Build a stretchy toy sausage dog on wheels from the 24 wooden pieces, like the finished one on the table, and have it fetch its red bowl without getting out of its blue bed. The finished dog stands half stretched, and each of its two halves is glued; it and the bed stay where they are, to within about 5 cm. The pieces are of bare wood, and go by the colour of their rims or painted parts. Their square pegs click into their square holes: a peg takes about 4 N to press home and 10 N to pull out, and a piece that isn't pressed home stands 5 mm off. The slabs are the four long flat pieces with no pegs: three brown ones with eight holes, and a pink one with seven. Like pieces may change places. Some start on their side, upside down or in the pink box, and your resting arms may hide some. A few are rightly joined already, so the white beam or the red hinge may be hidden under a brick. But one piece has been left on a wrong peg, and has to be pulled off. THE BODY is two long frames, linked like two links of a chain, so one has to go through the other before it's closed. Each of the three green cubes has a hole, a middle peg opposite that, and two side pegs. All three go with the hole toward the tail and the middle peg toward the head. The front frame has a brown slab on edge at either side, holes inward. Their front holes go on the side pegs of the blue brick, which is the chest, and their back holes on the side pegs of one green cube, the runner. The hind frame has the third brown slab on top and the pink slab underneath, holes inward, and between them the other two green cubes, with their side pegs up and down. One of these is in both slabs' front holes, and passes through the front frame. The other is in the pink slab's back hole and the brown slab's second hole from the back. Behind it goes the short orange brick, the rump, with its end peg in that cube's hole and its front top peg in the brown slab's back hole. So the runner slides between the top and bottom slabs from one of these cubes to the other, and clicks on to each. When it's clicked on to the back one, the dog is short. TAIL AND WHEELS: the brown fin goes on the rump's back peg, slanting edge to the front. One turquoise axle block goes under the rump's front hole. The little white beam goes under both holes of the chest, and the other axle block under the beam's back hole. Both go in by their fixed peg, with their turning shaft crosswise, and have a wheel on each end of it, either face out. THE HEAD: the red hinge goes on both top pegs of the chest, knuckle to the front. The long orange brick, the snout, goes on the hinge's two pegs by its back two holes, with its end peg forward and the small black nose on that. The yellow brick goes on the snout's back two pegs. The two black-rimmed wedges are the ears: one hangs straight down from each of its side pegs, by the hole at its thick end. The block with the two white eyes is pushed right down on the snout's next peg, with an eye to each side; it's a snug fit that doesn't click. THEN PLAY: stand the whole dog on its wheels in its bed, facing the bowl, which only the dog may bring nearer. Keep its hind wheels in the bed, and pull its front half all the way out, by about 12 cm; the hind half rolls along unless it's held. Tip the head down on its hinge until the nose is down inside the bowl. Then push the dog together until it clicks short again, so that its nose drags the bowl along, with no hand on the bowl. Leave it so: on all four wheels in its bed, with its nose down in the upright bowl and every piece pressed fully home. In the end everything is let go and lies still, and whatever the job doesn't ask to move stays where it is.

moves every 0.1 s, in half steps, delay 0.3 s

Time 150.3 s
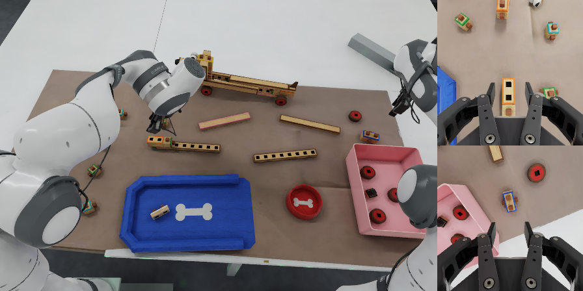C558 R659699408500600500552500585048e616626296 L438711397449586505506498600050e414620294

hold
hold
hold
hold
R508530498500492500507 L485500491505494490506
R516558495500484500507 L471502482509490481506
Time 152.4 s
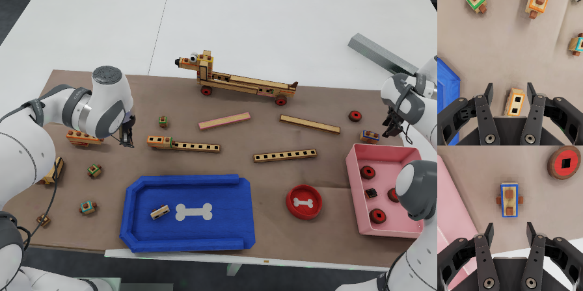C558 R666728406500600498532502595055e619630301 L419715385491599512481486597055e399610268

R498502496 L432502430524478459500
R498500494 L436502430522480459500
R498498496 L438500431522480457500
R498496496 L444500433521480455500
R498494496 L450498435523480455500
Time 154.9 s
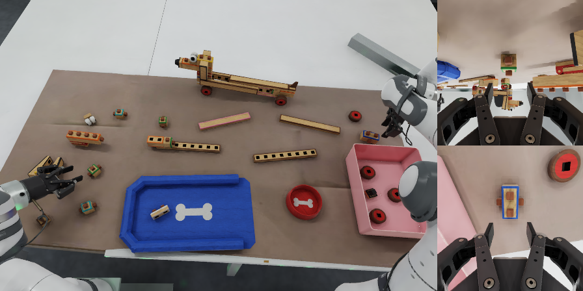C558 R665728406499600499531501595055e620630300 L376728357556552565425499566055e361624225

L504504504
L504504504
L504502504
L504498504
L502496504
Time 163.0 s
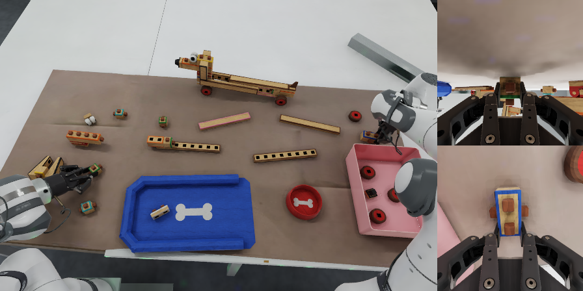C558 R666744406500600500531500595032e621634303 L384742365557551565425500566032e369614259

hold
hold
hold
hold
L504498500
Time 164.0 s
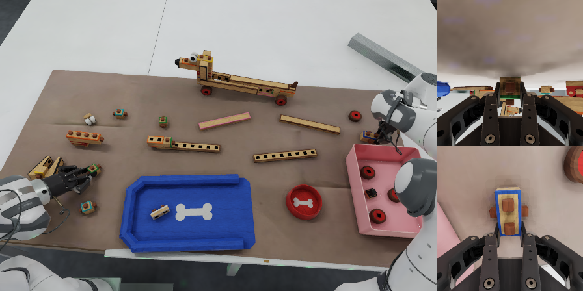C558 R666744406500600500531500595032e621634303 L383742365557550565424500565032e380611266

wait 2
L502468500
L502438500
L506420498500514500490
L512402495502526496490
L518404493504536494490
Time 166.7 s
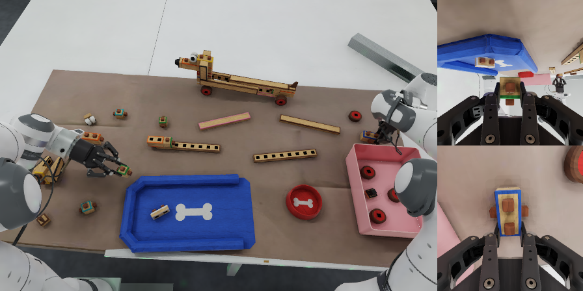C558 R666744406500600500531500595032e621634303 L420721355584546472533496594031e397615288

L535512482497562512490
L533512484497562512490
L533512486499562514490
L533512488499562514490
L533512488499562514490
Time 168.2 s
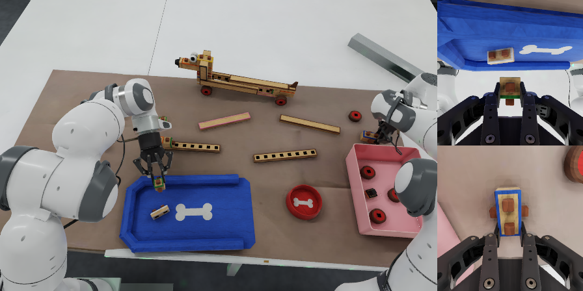C558 R666744406500600500531500595032e621634303 L452722344522548415597495522031e423629304

L494502506503526514490
L498504506503526514490
L500504504503528514490
L500506506503526514490
L494506508503522514490
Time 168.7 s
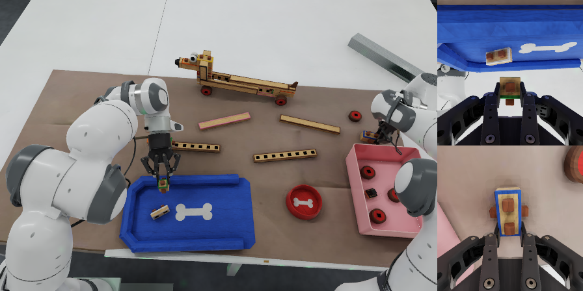C558 R666744406500600500531500595032e621634303 L455722343511548413599494509031e427631305

L489506511503516514490
L483506511503512514490
L481504511503510512490
L481504511503508512490
L481502511505508512490
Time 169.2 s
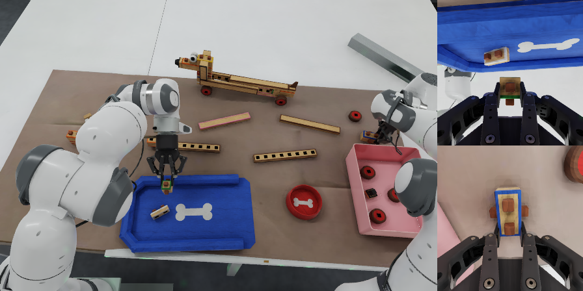C558 R666744406500600500531500595032e621634303 L458723343503548412600495501031e430633305

L487502511503506512490
L492502506502504508490
L496502504502502506490
hold
hold
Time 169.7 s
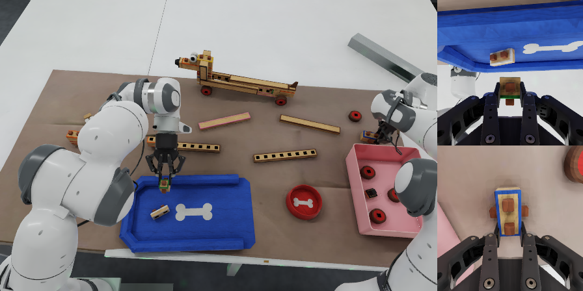C558 R666744406500600500531500595032e621634303 L456723344499549413600498497031e430634305

hold
hold
R498500500 L518498493500514500490
L535498490500530500490
L551500485500544500490
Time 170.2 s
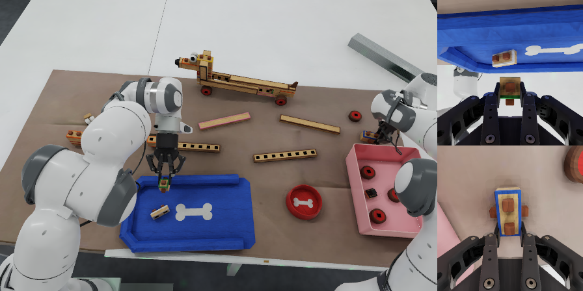C558 R666744406500600500531500595032e621634303 L455723344497550413600500496031e432635305

L561504486500554498490
L561506488498558498490
L560508493498558496490
L556508497496556496490
L554506499496556496490
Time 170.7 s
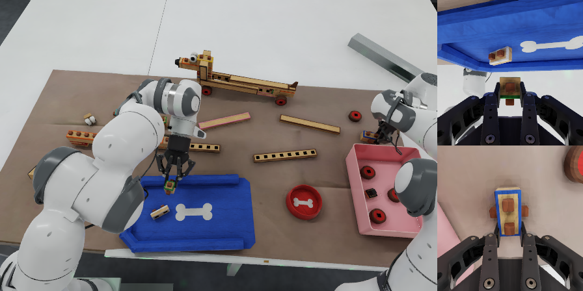C558 R666744406500600500531500595032e621634303 L462722341479550416597502477031e437637304

L554504501496554494490
L556504499496556494490
R498474500 L558502499496556494490
R498446500 L558502497496556496490
R484420501500508502490 L556504499496552496490
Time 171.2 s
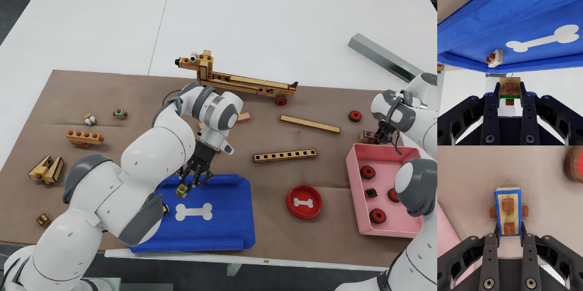C558 R666744406500600500531500595032e621634303 L472723339451550428584503445031e447644302

R468396498500516502490 L552504499494548496490
R458388494500522502490 L542504502494540496490
R433400490500528500490 L538504502494536494490
R415418485498532500490 L538504502494536494490
R405436479498534500490 L536502502494536496490
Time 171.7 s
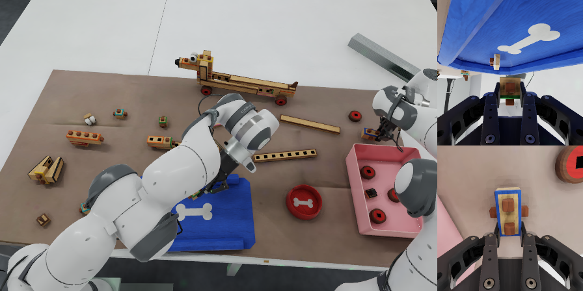C558 R666740407500600500532500595032e621633303 L482723337432549446563503423031e455650298

R400454474498532500490 L540502500494538496490
R400462468498532500490 L542502498494538496490
R404466465498532500490 L542504498492538496490
R404466465500532498490 L542504498492538496490
R404466467500532498490 L542506498492538498490
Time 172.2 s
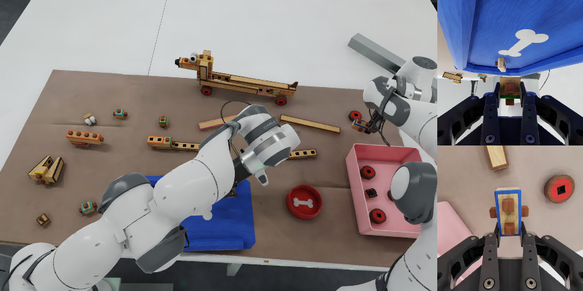C558 R651730409500600500548500588032e615628300 L488723337422549462545503411031e460654294

R406466469502532498490 L540506500494538498490
R406468471502532498490 L540508500494538496490
R406468471502532498490 L542512502494540496490
R408468471502530498490 L542512502494540496490
R408468473502530496490 L540516502494540496490
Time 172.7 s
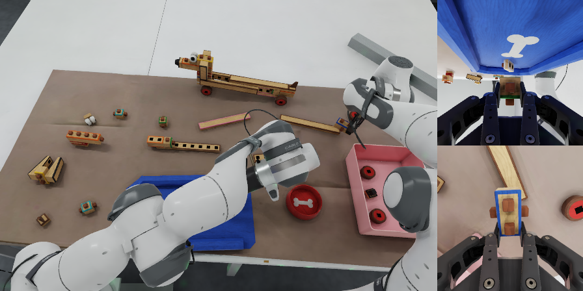C558 R631730407499600499565502576032e608625297 L496722335414548482522503402031e464657287

R408468473502532496490 L538520502492540496490
R410468473502532496490 L534522500492538496490
R408468473502532498490 L528522500492538498490
R410468475502530498490 L526522498492540498490
R412468475502530498490 L524522499492540498490
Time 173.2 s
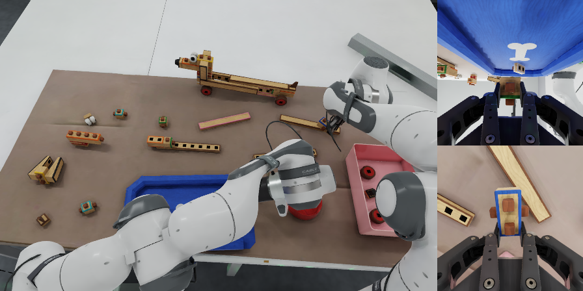C558 R613730406499600498578502563032e602623295 L504723334413549503499503400031e467658281

R410468475502532496490 L520522495492540498490
R410470475502532496490 L516522493492540498490
R412472475502532496490 L512522493492540498490
R416484475502532496490 L506528494490540499490
R421496477502534496490 L502534494490538501490
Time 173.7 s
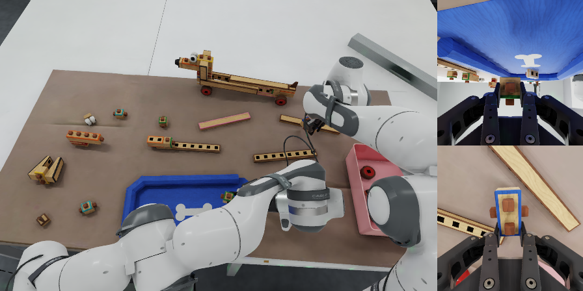C558 R594730405499600498588502547032e597622294 L511727334415548522477503403031e468657276

R427504478502534496490 L496536492490536501490
R447520483504530498490 L492538492490526501490
R467528490504524498490 L488538493490518499490
R486534493502520498490 L488534495492510498490
R496522496502514498490 L488524497492508498490
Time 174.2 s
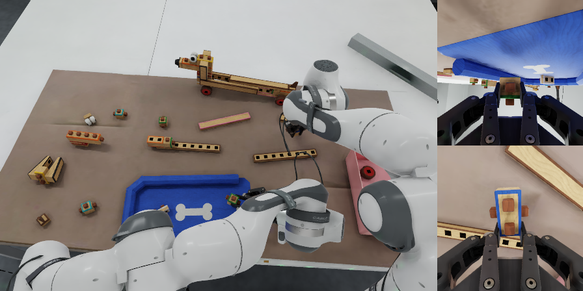C558 R577732403499600498596501529032e593622294 L515733334421548539457503410031e468653271

R500516498502510498490 L490520497494506498490
R500510500502506498490 L494520496494506496490
R500506498 L494520496494504496490
R500504498 L496520496494504496490
L496518496494504498490
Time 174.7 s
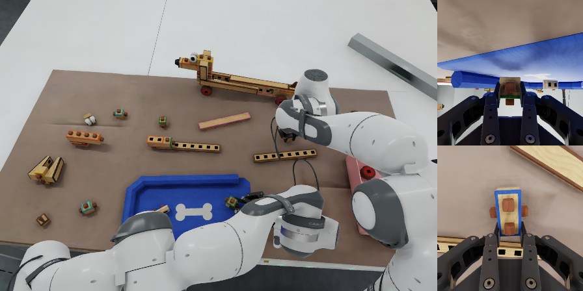C558 R573741402499600498598501521032e591624296 L514738334422548541454501411031e467653270

R502496498 L496516496494504496490
R502498498 L496516496494504496490
R502502498 L496516496494504496490
L496514496494504498490
L496512496496502498490
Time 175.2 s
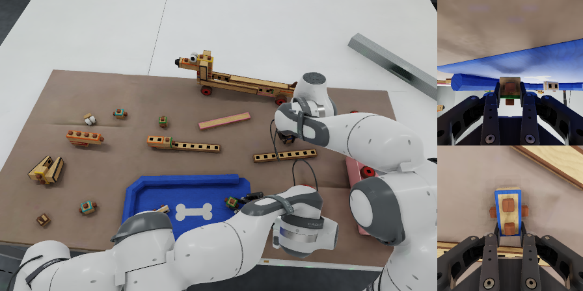C558 R573744402499600498598501521032e591625298 L514739334423548542453501412031e467653270

L496510496
L496504496
L496500498
L496496498
L496496498
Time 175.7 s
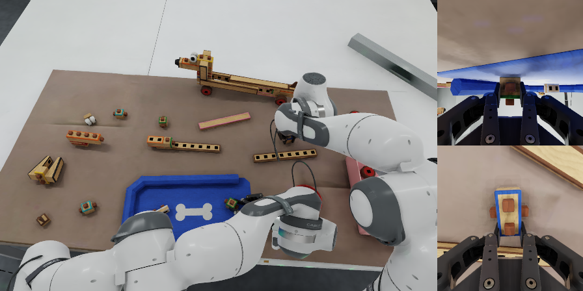C558 R573744402499600498598501521032e591625298 L514741333423549542452500412031e467652270

hold
hold
hold
hold
hold
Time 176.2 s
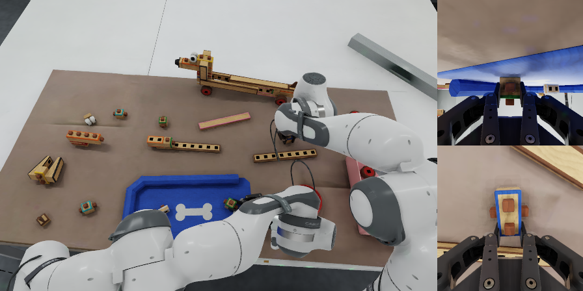C558 R573744402499600498598501521032e591625298 L513741333424550541452499412031e467651271

hold
R500502498504504498525 L502500502500500500526
R500502498504504498525 L502500502500500500526
R500474498504504498525 L518478493500500500526
R502444498502504498519 L533456484500500500520
R502424498494512502507 L537430486504490494505
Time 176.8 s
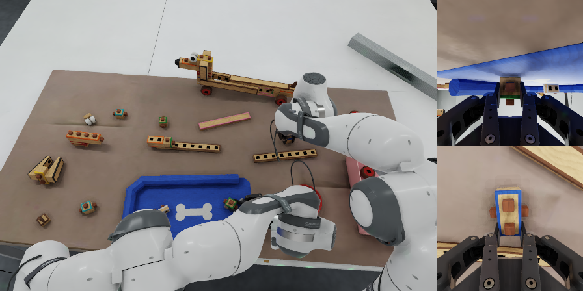C558 R573744402499600498598501521032e591625298 L513741333424550541452499412031e466651271

R506414498488522507500 L533410488507480490500
R508420498481532511500 L512418505511468483500
R508434500475538517500 L491434521511458479500
R506448504473542522530 L468458536511452475500
R503460510471544524530 L455474547511448475500
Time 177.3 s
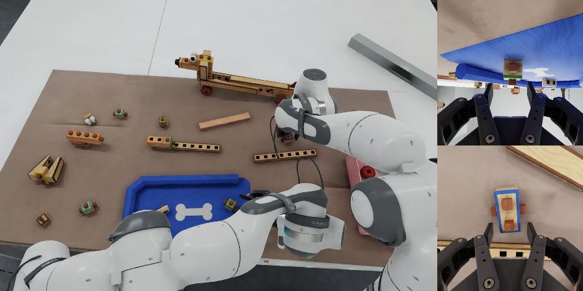C558 R574740402499600496599501515056e591625297 L517732333424551541455504411056e466650271

R499470516471544526530 L445486553511448475500
R497474520471544526518 L441496553510450473500
R493476518479532519506 L460502532507464480500
R493474518479532519500 L458506530507466480500
R491470517477534521500 L456506533507464480500
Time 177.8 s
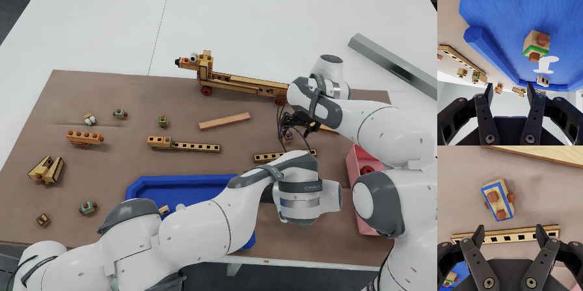C558 R576734401487597482599511489084e594628301 L510723343422558526482519403055e463647276

R489466515481528519500 L467508520505470482500
R495464516481530519500 L460506530505466480500
R495464516479532521500 L456506537509462477500
R491464515483526519500 L467506526505470482500
R493464516481528521500 L462506532507466480500
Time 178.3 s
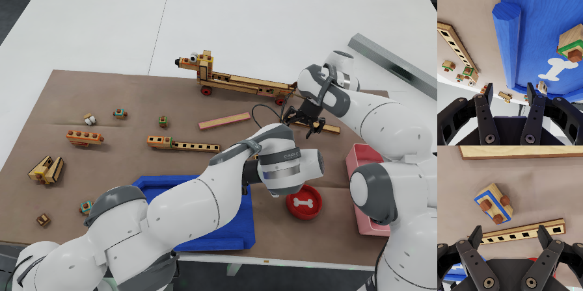C558 R578734403475593473593516468087e597634307 L501722353425564515504526404055e458643282

R493462516477534523500 L458504536509464475500
R491462515483526519500 L469506524507470480500
R495462516481528521500 L462504532507466478500
R495462518479532521500 L460502536507462476500
R491462515483526519500 L471504526505470480500
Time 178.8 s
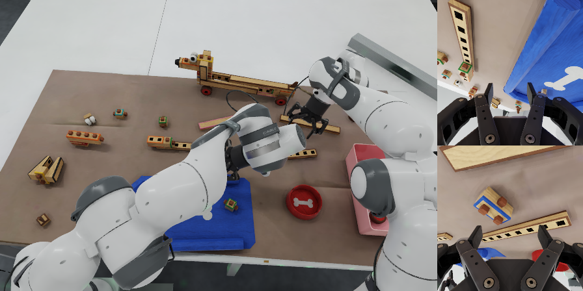C558 R579733404462587469584518450087e601638311 L493723363430571506525532408055e454640286

R495462518481528521500 L466502534507468478500
R495462518479532523500 L464502540509464477500
R491460517483526521500 L476502527507470482500
R497462518483528521500 L468502534509466477500
R495460520481532523500 L466502540511464475500
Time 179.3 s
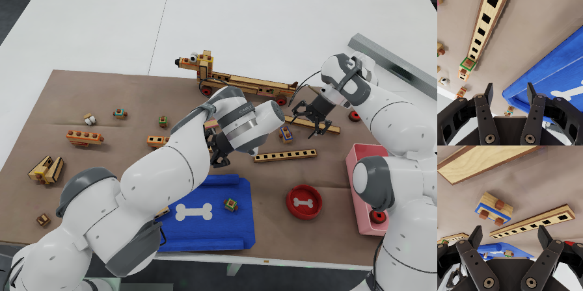C558 R581732405450580467573517433087e605643314 L484723372437578499544534417055e448636290

R491458517485526521500 L478502529507470480500
R495458516483528521500 L470500536507466478500
R495456518479530523500 L466500542509464475500
R491456517483524521500 L480500531507470480500
R495458518483526523500 L472500540509468477500
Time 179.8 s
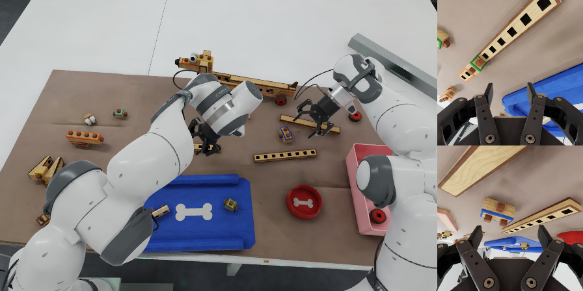C558 R582732407438572469557514419087e609647316 L476723381446584493562534429055e443634293

R495458518481530523500 L470498544511464475500
R491458517485524521500 L482498533509470479500
R491458515483528523500 L472498540509468477500
R489456513481532525500 L471498546511464475500
R489456511485526523500 L482498535509470479500
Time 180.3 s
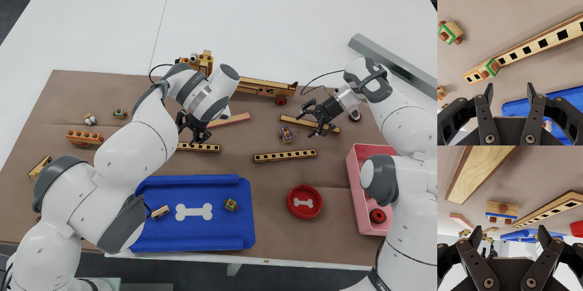C558 R584732409428564473541507409087e613649317 L468723390457590490578531445055e439632296

R478474505489522521500 L474496544509468477500
R466488502491520519500 L471496550511464475500
R462488504495514516500 L482496539509472479500
R468480504497510512500 L475494546511468477500
R476468507501506510500 L473494552511464475500
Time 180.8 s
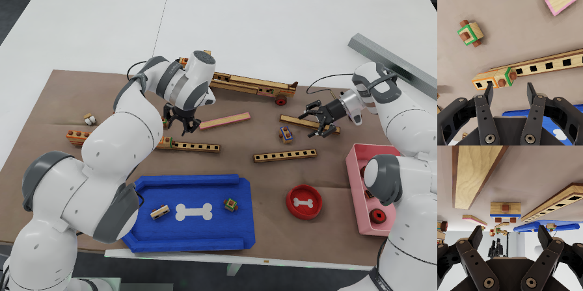C558 R584732410420556478526500403087e616650317 L460723399468594490589526463055e434631299

R484460509503506510500 L484494539509472479500
R485458511503504510500 L477494547511468479500
R487458511503504510500 L475494554511466477500
R490462507502504508500 L484494543509472479500
R494468502 L481496545509472479500
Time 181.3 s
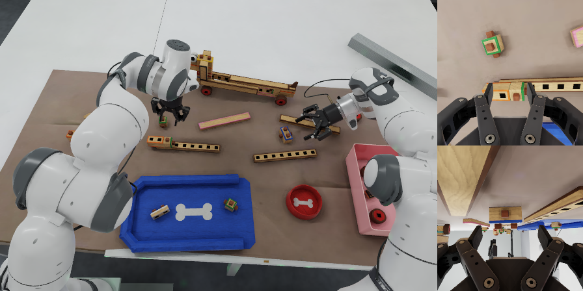C558 R581735409418553480522497403087e616650317 L451723409480598492597518482055e430631302

R498476498 L485498545511472481500
R500486494 L489500545511474481500
R500496492 L496500536507480486500
R500502492 L502508526505484488500
R498504494 L509514522503488490500
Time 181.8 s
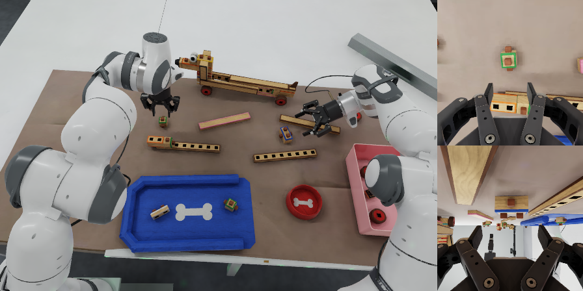C558 R580730411415550482520500402087e616649317 L444722417491600496600509500055e427631304

R498504496 L513520517504490492500
L513522517504492492500
L513524517504492492500
L511524519504494492500
L511522519504494494500
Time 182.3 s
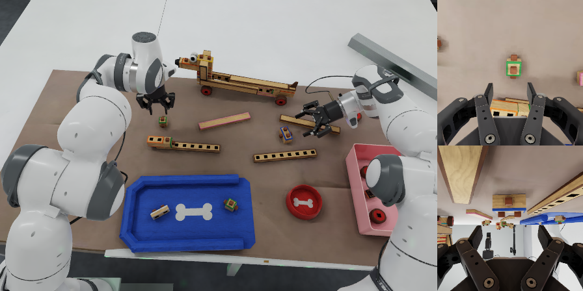C558 R580730410415550482520499402087e616649316 L441724420496600498600504509055e425631305

L511518519502494494500
L513512517502496494500
L515506517502496496500
L517504517
L517502515
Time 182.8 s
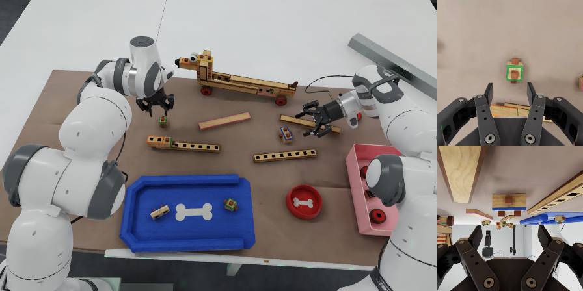C558 R580730410415550482520499402087e616648316 L441727421498600499599502511055e425632306

L517502515
L515502515
L511500513
L507500512
L502498508
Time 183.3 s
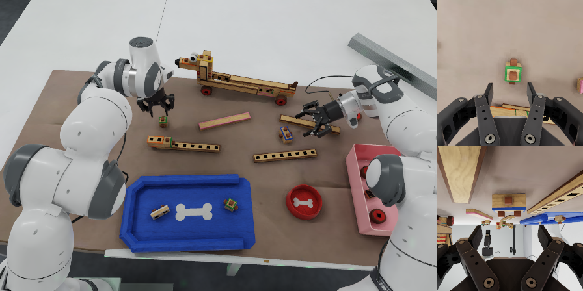C558 R580730410415550482520499402087e616648316 L441728421499600499599501513055e426632306

hold
hold
L498498494
L498498492
L500498492
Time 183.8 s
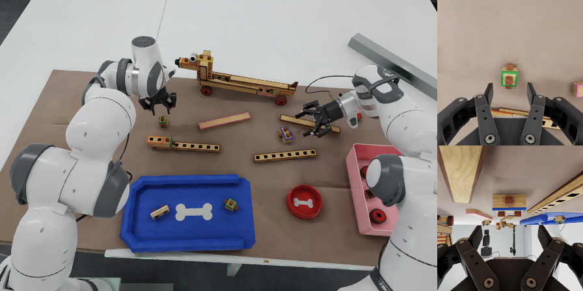C558 R580730410415550482520499402087e616648316 L443728423499600500599501513055e427634307

L500498494
L500498496
L500498496
hold
hold
